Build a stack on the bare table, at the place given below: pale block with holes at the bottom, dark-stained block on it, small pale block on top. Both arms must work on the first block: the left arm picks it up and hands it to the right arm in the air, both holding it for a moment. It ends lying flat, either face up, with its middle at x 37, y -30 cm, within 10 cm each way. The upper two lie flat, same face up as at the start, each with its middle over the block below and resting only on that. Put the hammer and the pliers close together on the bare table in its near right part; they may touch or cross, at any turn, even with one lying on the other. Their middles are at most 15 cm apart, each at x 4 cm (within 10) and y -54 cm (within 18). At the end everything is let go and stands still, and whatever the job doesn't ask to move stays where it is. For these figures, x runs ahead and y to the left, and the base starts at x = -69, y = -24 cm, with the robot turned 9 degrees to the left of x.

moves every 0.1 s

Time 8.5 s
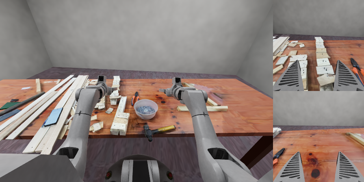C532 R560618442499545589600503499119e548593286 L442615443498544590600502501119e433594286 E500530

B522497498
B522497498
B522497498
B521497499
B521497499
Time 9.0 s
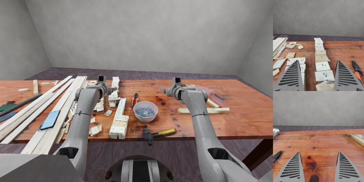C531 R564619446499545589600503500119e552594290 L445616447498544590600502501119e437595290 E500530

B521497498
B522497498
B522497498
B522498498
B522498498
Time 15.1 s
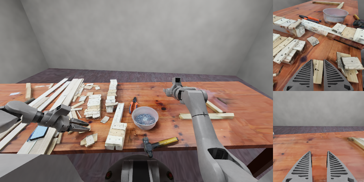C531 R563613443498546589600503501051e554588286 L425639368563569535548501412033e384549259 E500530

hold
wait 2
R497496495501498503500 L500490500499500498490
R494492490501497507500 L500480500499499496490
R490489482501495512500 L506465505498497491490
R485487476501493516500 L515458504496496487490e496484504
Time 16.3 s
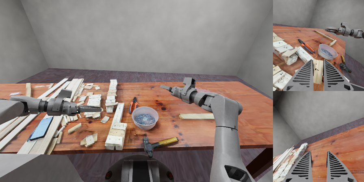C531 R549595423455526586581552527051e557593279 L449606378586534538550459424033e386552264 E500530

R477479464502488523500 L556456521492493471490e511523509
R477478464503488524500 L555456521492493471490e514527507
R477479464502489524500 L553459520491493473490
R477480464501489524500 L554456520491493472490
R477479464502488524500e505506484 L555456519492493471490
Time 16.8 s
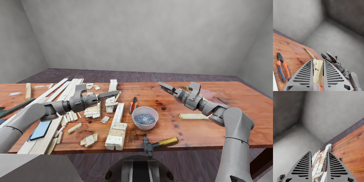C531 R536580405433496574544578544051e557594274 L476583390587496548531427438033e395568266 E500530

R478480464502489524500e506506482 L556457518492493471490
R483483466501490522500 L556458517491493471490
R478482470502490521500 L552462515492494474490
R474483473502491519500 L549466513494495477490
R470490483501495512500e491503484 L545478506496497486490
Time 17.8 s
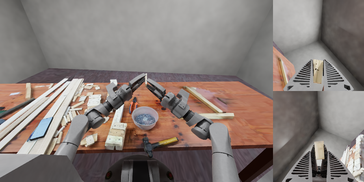C531 R515568389428465559501585552051e552596265 L513563398572465560498413451033e426592266 E500530

Re505502496
R501503499
hold
hold
hold
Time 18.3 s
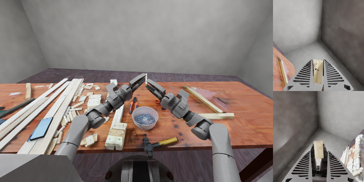C531 R515569389428465560502586552051e553596264 L513563398572465560498413451033e426592266 E500530

hold
hold
hold
R500499500500500500460
R500499500500500500460
R500499500500500500469
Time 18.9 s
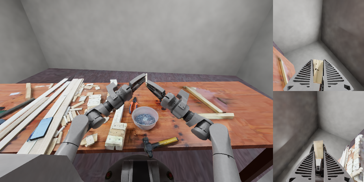C531 R515569389428466560502586551027e553596263 L513563398572465560498413451033e426592266 E500530

R500499499500500500474
R500499499500500500474
R500499499500500500474
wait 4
L500500499500500501518
L500500499500500501518
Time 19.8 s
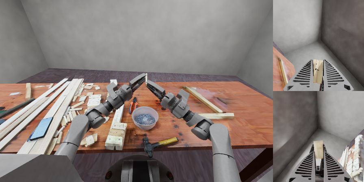C531 R515569389428466560502586552027e553596263 L513563398572465560499413451039e426592266 E500530

L500501500500500500516
hold
hold
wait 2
R510502502 L492499499
R520502503 L484500498
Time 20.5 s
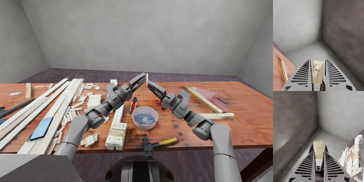C531 R518570389428466560502586551027e554596264 L511563398572465560499413451047e425592265 E500530

R520511511497503491490 L472505498499499503500
R514520519495506483490 L464511497499499506500
R510528525494508476490e516501503 L464522494499498514500
R509535529493509473490e514501504 L467532492499497521500
R510535530494510472490 L468538492499496524500
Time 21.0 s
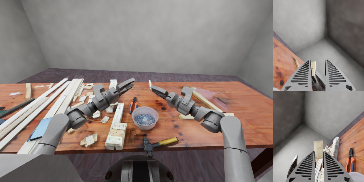C531 R525585400430499572539584539027e560597266 L495574396575483564520414453047e413587259 E500530

R510535531493510471490 L468539492499496525500
R508534530493510472490 L469538491499496525500
R508532531493510472490e497495516 L468538491499496525500e480486483
R509532531493510472490e497494519 L468538491499496524500
R512531532494510472490 L469538491499496524500
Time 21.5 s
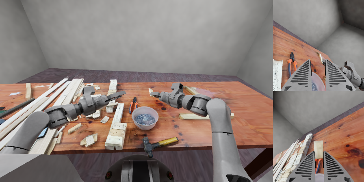C531 R529607415455541579581556517026e557594274 L478593393570516570559431457047e402580251 E500530

R511532532493510472490 L469538491499497524500
R510533532493510473490 L468537491498497524500
R508530529493509475490 L467537492498496525500
R508528527493509478490 L467536492499496525500
R505526522493507483490e488482528 L467536491499496524500
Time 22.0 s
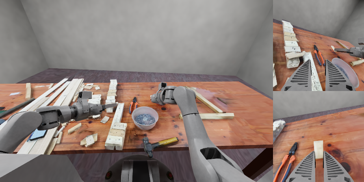C531 R534627427492566575599515497026e548587286 L461612390551544574586463464047e395572246 E500530

R503526517493504486490e493482526 L468536491499496524500
R505522512494503490490 L472535491499497522500
R503516508495502494490 L475532492499497520500
R501509505497502496490 L479529493499498517500e501501499
R502505505498501497490 L484526494499498514500e502503501
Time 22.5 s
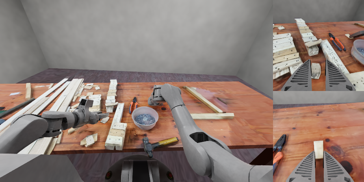C531 R535639430504574568600502492026e545581294 L447628387527560576595496469047e393569245 E500530

R501502504e504496508 L492520496499498508500
R502501503499501498490 L497513498500499504500
R502501502 L498506500
L499502500
hold
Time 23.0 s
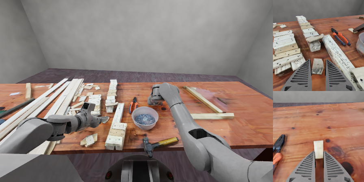C531 R535639431505574567600500492026e545580296 L446633386523561576596501471047e393570245 E500530

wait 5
R502500500500500500540 L500498500502503499500
R502500500500500500540 L500495499505506498500
R501490501500500500540 L498496499506506498500
R499481500501500500532 L499498498505504498500
R490466503502500500523 L498499498
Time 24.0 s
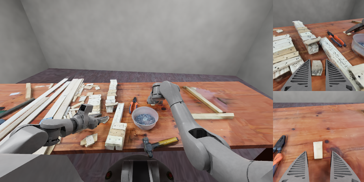C531 R535635430506574567600499491083e543579296 L447631386530554578593501463047e391567241 E500530

R480459503502500500511 L498499499
R457470505503500501500 L498499500
R439486505504500501500e474488498 L498498501
R437499505504500500500e476488497 L498498501
R443504506503500500500 L498498501
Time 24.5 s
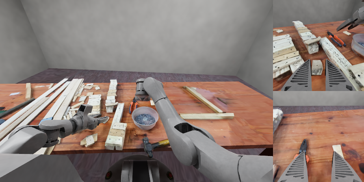C531 R511629431506572569600500492088e533573296 L447631386531554578593501463047e391567240 E500530

R455504505503500500500
R462501505503500500500
R475500505
R482497505
R492495505
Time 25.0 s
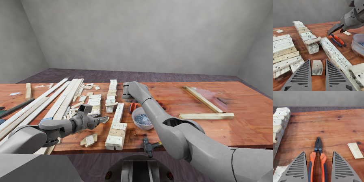C531 R496632432506571570600500492088e526568297 L446631386531554578593501463047e391567240 E500530

R497494504
R501494504
R501495503
R501495503
R501495503
R501496503
R500497502
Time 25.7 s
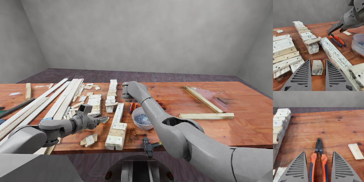C531 R496631432506570571600500492088e526567297 L446631386531554578593501463047e391567240 E500530

R500498501
hold
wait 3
R501506501 L500506501
R502512502 L500512501
R502517501 L502515500
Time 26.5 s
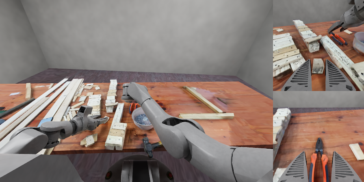C531 R496634433506570572600500492088e526567297 L446635386530554578593501463047e392567241 E500530

R502516500 L502514500
R501512500e507505501 L502510500
R501510499e507505502 L502507500
R506507501 L502504501
R503505499 L503503500
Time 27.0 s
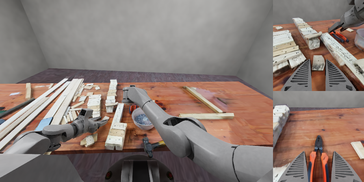C531 R496638433506569572600499492088e528568298 L445639386530554578593501464047e392568241 E500530

R500503499 L503501500
R499503499 L503501500
R499502498 L502501500
R498502498 L503500500
R498502498
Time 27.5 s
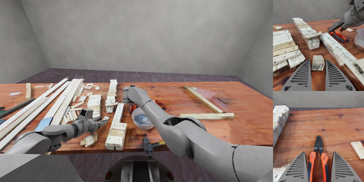C531 R496638433506569572600500492088e528568298 L446639386530554578593501463047e393568241 E500530

R499503498
hold
hold
hold
hold
R500499500501500500460 L500500500499500501460
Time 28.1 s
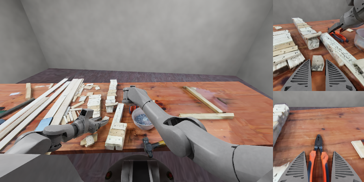C531 R496639433506570572600500492079e528568298 L446639386530554578593501463043e393569241 E500530

R500499500501500500460 L500500500499500501460
R501500500500501501460 L500500500500500500462
R501501499500500500460 L500501499500500499462
R501501499500500500460 L500501499500500500462
R501501499500500500460
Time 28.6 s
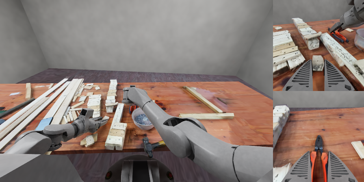C531 R496638433506569572600500492057e528569298 L446639386530554578593501463038e392568242 E500530

hold
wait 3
R500491501502500500490 L500492500
R500482504503500500490 L500484500
R499464508507500499490 L503470504500500500490
R498451511509500499490 L509463506499501500490
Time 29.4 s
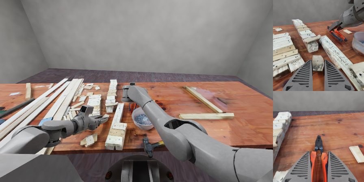C531 R496629435506565576600501492057e530572296 L448632386531556577593500463038e392568243 E500530

R509445504510496499490 L526464517
R521442496510493499490 L539469526500501501490
R541468477505487499490 L549477532
R551493463501482499490 L550482537
R563506457499482497490 L551487537
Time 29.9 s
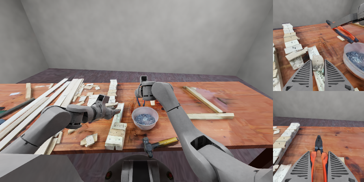C531 R511611426488557581599501513057e551585288 L470625397531558575592501461038e399575262 E500530

R563506455499481498490 L549488538501500500490
R562504456499481498490 L549488537
R562504456499481497490 L550488537
R562505456499481497490e608477466 L551490536
R562504457499481497490e604462458 L551491536501501500490
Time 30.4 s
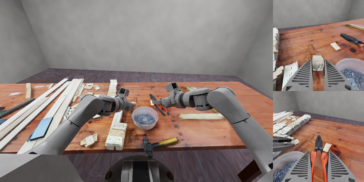C531 R539613404461559571588502547057e597585274 L496624412531558575592501461038e417580285 E500530

R564503458500482497490 L552491535
R562505456499481497490 L551490536
R561511454498481497490 L553490535
R560511455498481497490 L553490535501500499490
R548526461497484496490 L549496532
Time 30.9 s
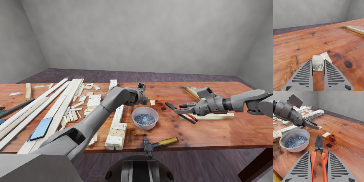C531 R568614383441561553567501574057e626564255 L521625428531559574592502460038e437575303 E500530

R538539469496488496490e503496489 L544500529500500499490
R521539483497494496490e495508498 L533509521
R508535495498498497490 L524513516501501500490
R501524502499499498490 L512515510
R502515506500499498490 L505513506
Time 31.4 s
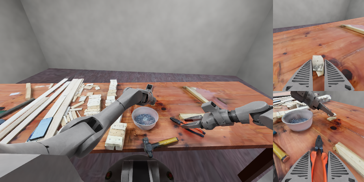C531 R577634375441568543561502579057e626565253 L534633435532560574591502459038e450569311 E500530

R500508507 L502510504
R500504506502500499490 L501507502500500500490
R499502505 L501503502
R499502503 L501500503
R499499503 L501499503
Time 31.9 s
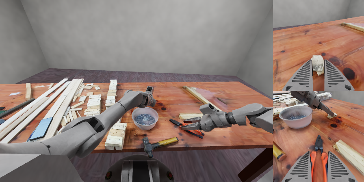C531 R576638375442569543561501579057e625567254 L534636435532560573591501459038e451569311 E500530

R500497504 L500498502
R500498504 L500498501
R500498504 L500498501
R500497503 L500498501
R501497503 L500498501
R501498503
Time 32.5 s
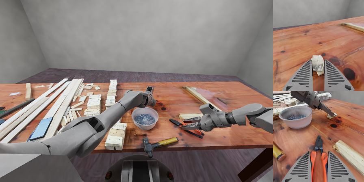C531 R576638376442569544561501579057e625567254 L534636436532560573591502459038e451569311 E500530

R500498503
R500498502
hold
hold
hold
R500499500499500500518 L500500500500501500540
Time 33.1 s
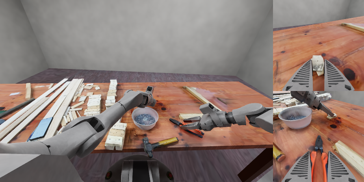C531 R576637376442568544561500580057e625567254 L534636436532560573591501459040e451569311 E500530

R500500500499500500518 L500500500500501500540
R500500499499500500517 L499500501500500500535
R500502498 L500500500500500500510
R500502498
hold
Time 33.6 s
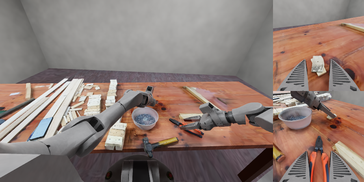C531 R576637377442569544561501580073e625567255 L534636436533560573591501458076e450568311 E500530

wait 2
R500493500500499500500 L500490500500502500500
R500487500500498500500 L500481500500504500500
R497476499501495500500 L494467494499507500500
R493468497501492500500 L487458488499509500500
R482469490501487500500 L468465475500509500500
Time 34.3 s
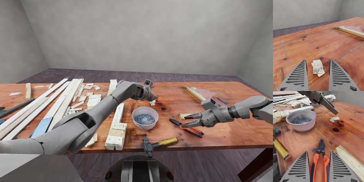C531 R575629374439569537553501585073e627563257 L531621432541560569586501448076e440567311 E500530

R472471483501483500500e501496511 L454477462500509500500
R465483478501483500500e498502508 L445496452499508501500
R462492478502484500500 L443505450498506501500
R461499475502484500500 L443509448498506501500
R461499475502484501500 L445509448498506502500
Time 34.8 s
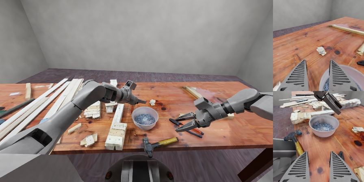C531 R558625361431570518527502596073e626563261 L506616410549560563578501438076e411568293 E500530

R461499475501484501500 L445508448499506502500
R461498476502484500500 L446507448499506501500
R461497477502484500500 L446509446498506501500
R461498476502484501500e497501514 L447510446498507501500
R464496480502485501500e498498515 L448511445498507501500
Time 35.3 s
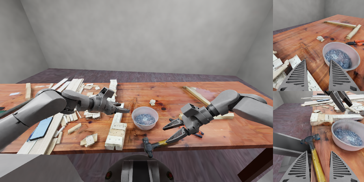C531 R539628346428569498500503600073e624566266 L479615387556559558571502430076e388556266 E500530

R468494483503487500500 L449512443498507501500
R473494487503489500500 L451515440497507501500
R476498486502490501500 L453518438495507501500e492477442
R483498492501493501500e500495511 L451520437495507501500e498492442
R488497495501495501500e504490509 L451518439495506499500
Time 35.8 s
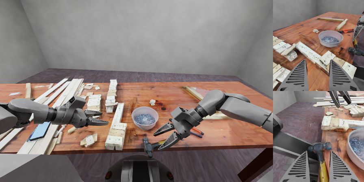C531 R528628338429569486483502599073e622567271 L453615362561561550561504421076e381542239 E500530

R496492504503498500500 L455519446496505499500
R497494502 L458520453497506499500
R497497500 L470524467498507500500
R497498500 L479529480499506500500
R497498500e505491503 L490523490500505500500
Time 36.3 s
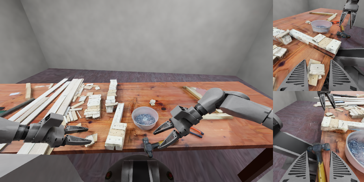C531 R527628338429570487482501598073e623565273 L437627344567562541552500415076e382542229 E500530

R498498500e506489503 L495514499501503500500
R501495505 L499506502
R498499500 L499501502
R498501498
R500501498
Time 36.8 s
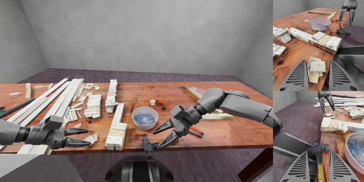C531 R527627339429570487482500598073e624563273 L436630344568562540550501414076e382543231 E500530

hold
hold
hold
hold
R500509499500501500500 L501504500
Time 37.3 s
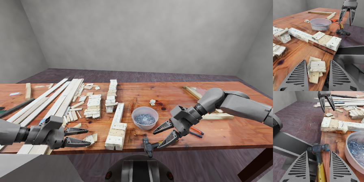C531 R526627339429569487482500598073e624562273 L437630344568562540550501413076e382543231 E500530

R500518498500502500500 L501509500500502500500
R501524497 L500510501
R502526498 L499508503
R502520499 L499507502
R502515499 L499505502
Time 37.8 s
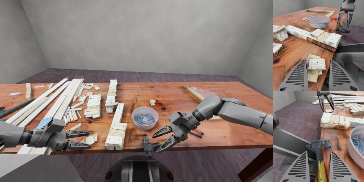C531 R526635339429569488484500599073e623565272 L437635344569562538548500412076e382544234 E500530

R502511499 L499503502
R502509499e502496501 L499502501
R502507499e503495501
R503499505
R502499503
